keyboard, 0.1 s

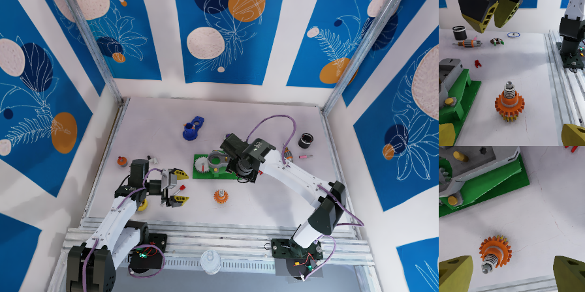R 102 800 400, -4 96 26, 93 13 -34, 59. L -108 815 340, 97 23 10, 10 1 -99, 77. Camera 991, 2 84 55, 100 -3 0

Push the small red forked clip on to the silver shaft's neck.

R> d7 f1 w5 k2 e1 j1 x5
